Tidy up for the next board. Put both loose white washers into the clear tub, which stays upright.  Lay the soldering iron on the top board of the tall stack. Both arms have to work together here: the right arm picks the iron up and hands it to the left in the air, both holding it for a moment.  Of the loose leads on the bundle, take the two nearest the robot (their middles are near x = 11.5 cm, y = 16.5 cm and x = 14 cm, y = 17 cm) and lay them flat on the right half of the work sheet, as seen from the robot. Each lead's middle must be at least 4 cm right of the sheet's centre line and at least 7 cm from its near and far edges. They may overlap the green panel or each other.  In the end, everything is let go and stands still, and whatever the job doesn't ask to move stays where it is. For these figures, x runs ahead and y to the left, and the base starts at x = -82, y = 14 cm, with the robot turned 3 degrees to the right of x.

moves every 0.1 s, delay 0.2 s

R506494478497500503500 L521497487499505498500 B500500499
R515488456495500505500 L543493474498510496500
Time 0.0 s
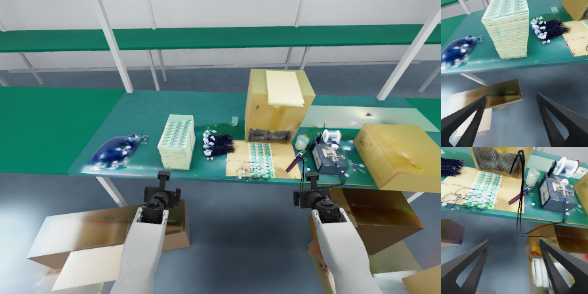C547 R588685360508563577599484502089e579652208 L439682359491562578599517497089e447652207 E500547

R522484436493500507500 L561493462496513494500
R526487427491500507500 L565497456495514494500
R523488430491499506500 L564495456495514493500
R519486438493499505500 L563492457496515493500
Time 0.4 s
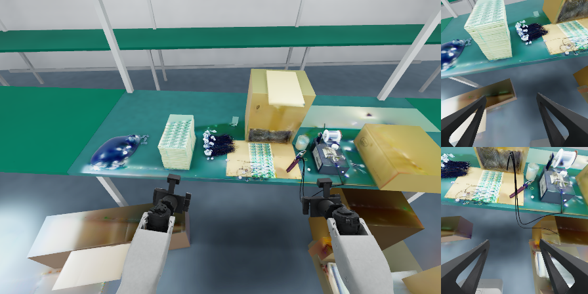C547 R595682345502568573600494502089e584655198 L458682351504563577598512484089e448655201 E500547

R511492464496499503500 L557492461497513494500
R503498487 L553493463497512495500
L531497477497507497500
Re506499500 L511500491498503499500
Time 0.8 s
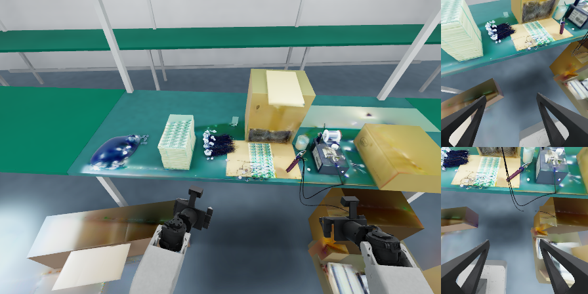C547 R599675324497574567600501503089e587647181 L479674335524565572594503466089e445650190 E500547

R502499501e507499500 L498502500
R503499500
R502500500
hold
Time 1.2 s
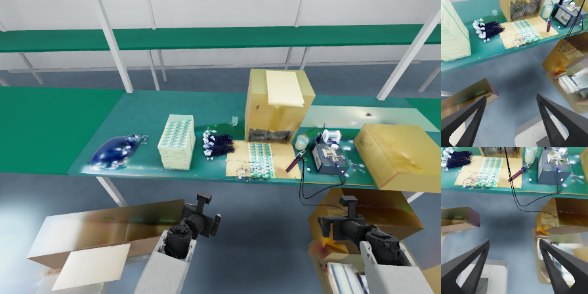C547 R598675325496574567600502505089e589647181 L485674330529566569592501461089e445650188 E500547

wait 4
B505499500
B510498500
B515497500
B518497500
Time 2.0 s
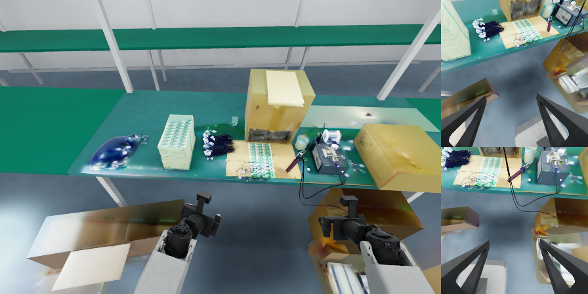C547 R598674325496574567600501504089e589647181 L485674330528567569592501461089e445650188 E500547

B519496500
B520496500
B520496500
B520496500
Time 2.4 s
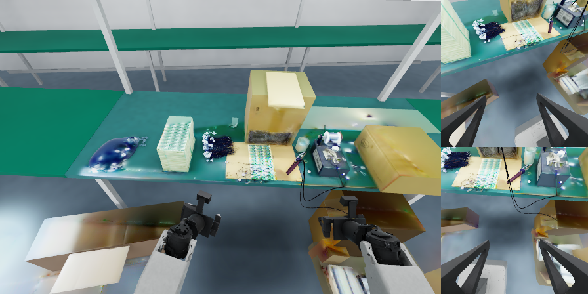C547 R597674330497574567600501504089e587646186 L484674336529567569592501461089e442649193 E500547

B520495500
B520495500
B520495500
B520496500
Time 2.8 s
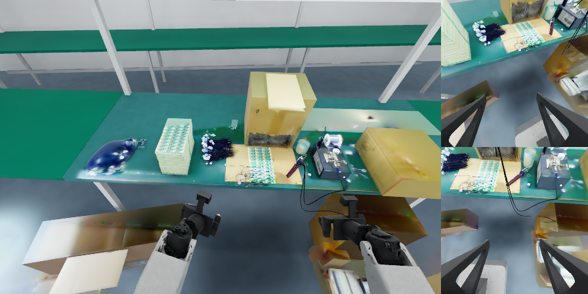C546 R602678328497574567600501504089e593650184 L489678334529567569592501461089e448654192 E500547

B519496500
B519496500
B519495500
B520495500
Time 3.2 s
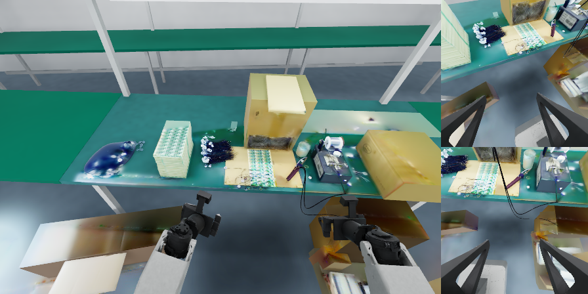C546 R600677330497574567600501504089e590650187 L487677337529567569592501461089e446653195 E500547

B520495500
B520496500
B520496500
B520496500
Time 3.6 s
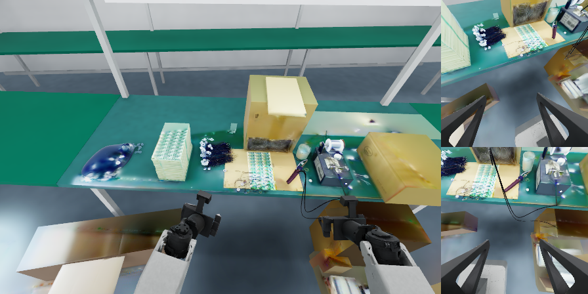C547 R600678327497574567600501504089e589651184 L486678334529567569592501461089e445654192 E500547

B520496500
B520495500
B519495500
B519495500
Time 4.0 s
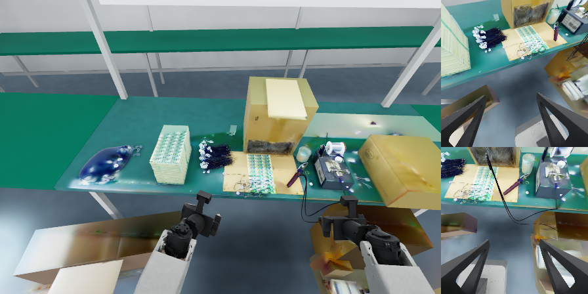C547 R603677327496574567600501504089e594649184 L490676333529567569592501461089e449652191 E500547

B519495500
B520496500
B520496500
B520496500
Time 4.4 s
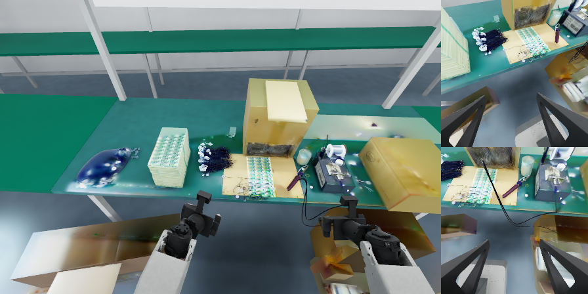C547 R601676327497574567600501503089e590648183 L488676334529567568592501460089e446651192 E500547

B520496500
B520495500
B520495500
B520495500
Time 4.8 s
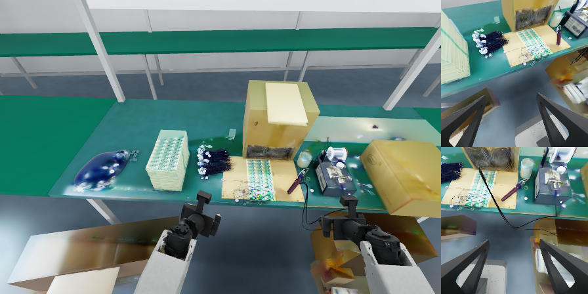C547 R603676327497574567600501503089e592648183 L490676333529567569592501460089e448652191 E500547

B520496500
B519496500
B519496500
B519496500
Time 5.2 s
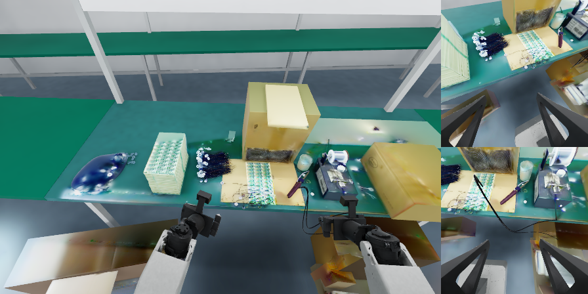C546 R600676329496574567600501504089e591648185 L487676335529567569592501461089e446651192 E500547

B520495500
B520495500
B520495500
B520495500
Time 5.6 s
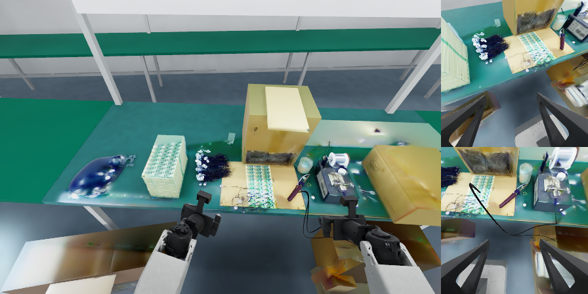C547 R602672323497574567600501503089e591645180 L489672330529567568592501460089e446648189 E500547

B520496500
B520496500
B520496500
B519496500
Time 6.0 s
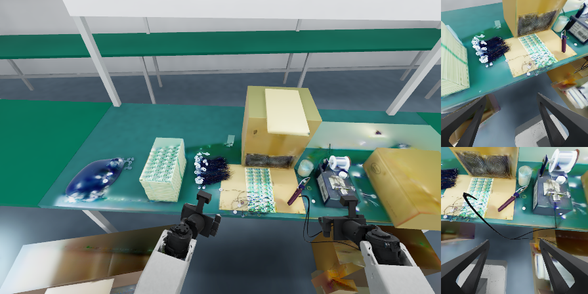C547 R601674327497574567600501503089e590647183 L488674334529567568592501460089e445650192 E500547

B519495500
B519495500
B520495500
B520496500
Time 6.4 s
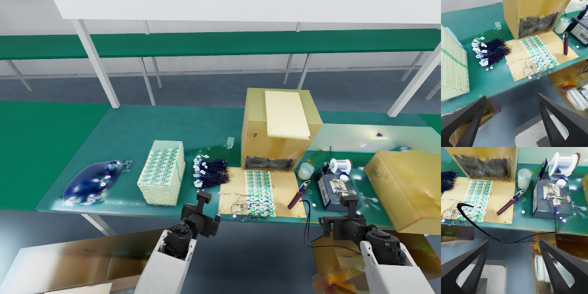C546 R600677327497574567600501503089e589649183 L487676334529567568592501460089e444652192 E500547

B520496500
B520496500
B520496500
B520495500
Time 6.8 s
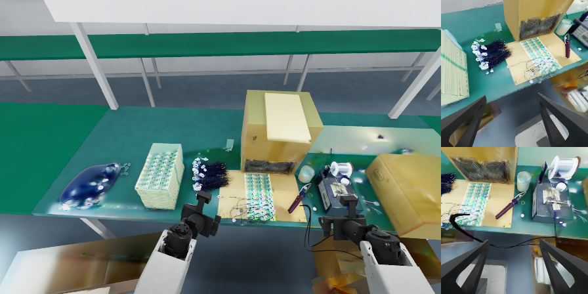C546 R602675327497574567600501503089e591647183 L488675334529567569592501460089e446650191 E500547

B520495500
B519495500
B519495500
B519496500
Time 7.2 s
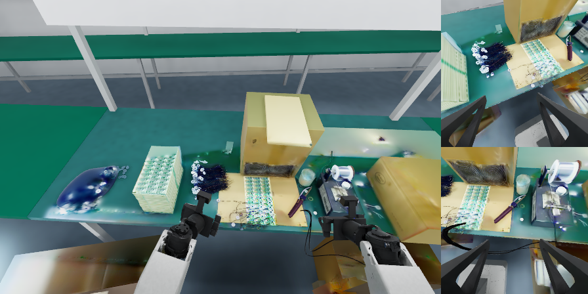C547 R602677327496574567600501504089e592649183 L489677333529567569592501461089e448652190 E500547

B520496500
B520496500
B520496500
B520495500
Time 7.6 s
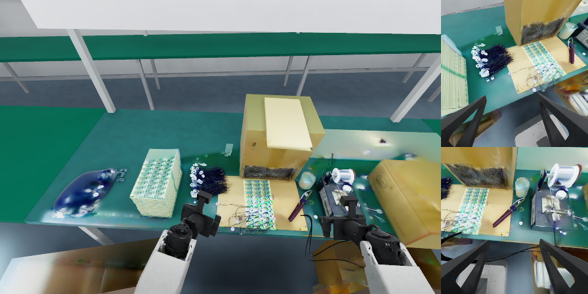C547 R600676327497574567600501504089e591649183 L487676333529567569592501461089e446652190 E500547

B520495500
B515496500
B510497500
B505498500
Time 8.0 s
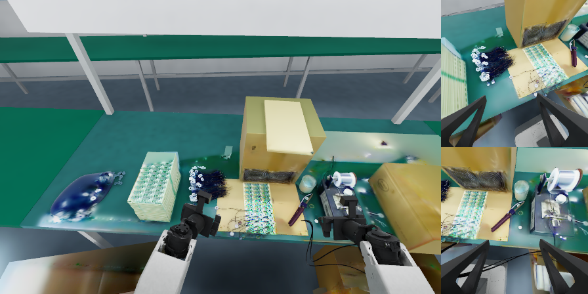C545 R601673330497574567600501504089e591645186 L488673337529567569592501461089e446648194 E500547

hold
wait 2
R496507508497509501492
R492515517494517502492
R487522526491523503485e513505540
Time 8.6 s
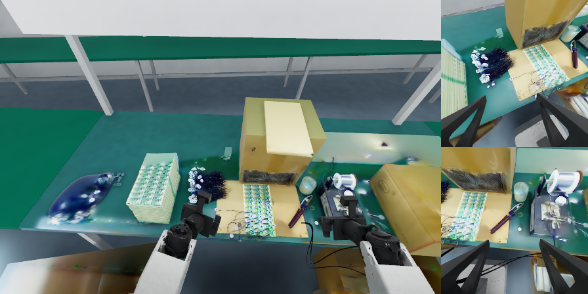C546 R599678330499574567600501501088e588650187 L486677337529567568592501460089e443653195 E500547

R489524533489529502490e483514554
R484528537488533503485e448520564
R477531540487535505491e417521573
R469533543488536507484e397516579
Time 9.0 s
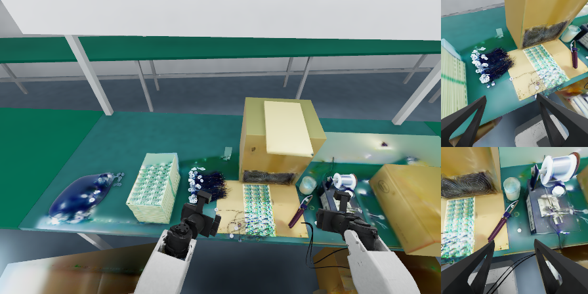C546 R598683336513578561597502478069e590651195 L486677337529567568592501460089e443653195 E500547

R466534544487537507490e390506585
R468541539489533507491e406500577
R469547535490529506500e421495570
R470543526492520506500e444494552
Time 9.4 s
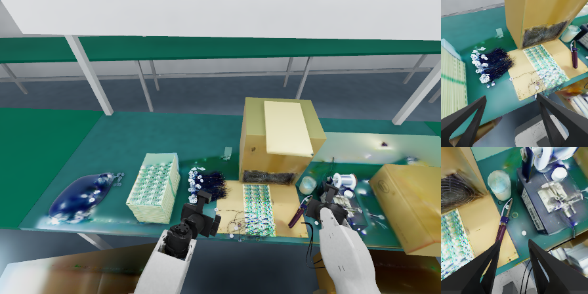C546 R595692345526584547587501450050e571655212 L486677337529567568592501460089e443653195 E500547

R474533517495511505500e465494533
R483517509499503503500
R499506501
R508504497
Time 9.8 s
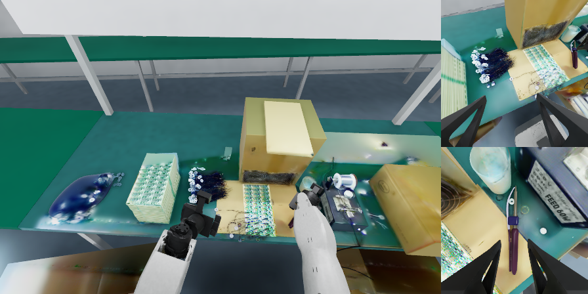C546 R586705354529589534574502433047e554654228 L485677337529567569592501460089e443653195 E500547

R504503498
hold
hold
hold
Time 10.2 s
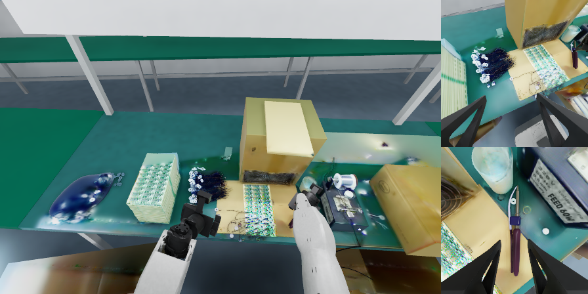C546 R587706353530589534573502432047e554654228 L486677337529567568592501460089e443653195 E500547

hold
R504508501
R508516503
R509520502
R508518501
R504512502
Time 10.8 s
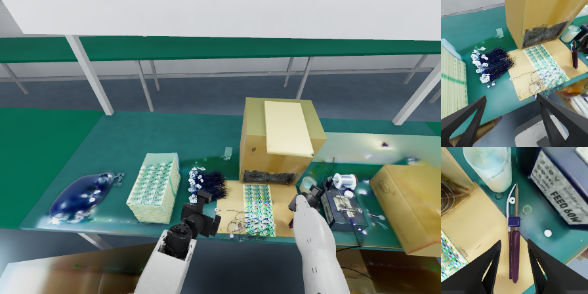C546 R589711353530589534573501432047e555654228 L486677337529567568592501460089e443653195 E500547

R501508502
R499505502
R499504502
R500502501500500499460
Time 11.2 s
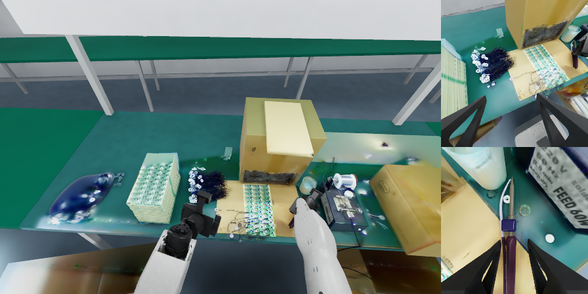C546 R591716353530589534573501432047e558654229 L486677337529567568592501460089e443653195 E500547

R500500501500500499460
R500499502500500500467
R500499501500500500481
R500499501500500500481
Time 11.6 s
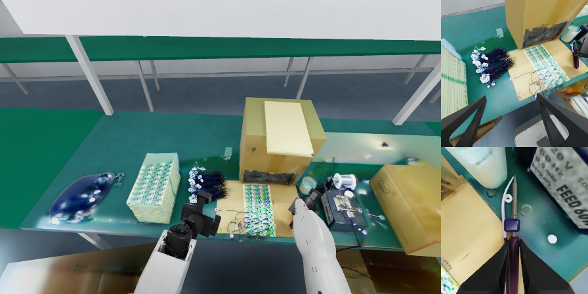C546 R590717353531589534573501432020e558654229 L486677337529567568592501460089e443653195 E500547

R499499501500500500481
R499482501502497504490 L506500499500500489495
R498465501505495507490 L511501499500501479495
R490451502510492513490 L512503500499501473492
R484448501513490517490 L514507496498502473495
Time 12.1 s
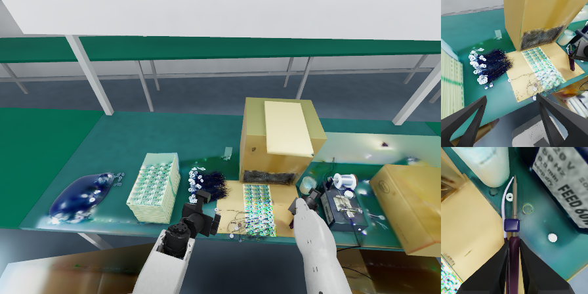C546 R589714353526590535575504434020e558654228 L487676338536563569591493459086e444653195 E500547

R470459500515487520490 L514505497498502472492
R463472498514487519490e531502471 L513504498499501473495
R459483495513487519490e540501471 L513504499499501473492
R459485496514486519490 L514504498498501472495e512501502
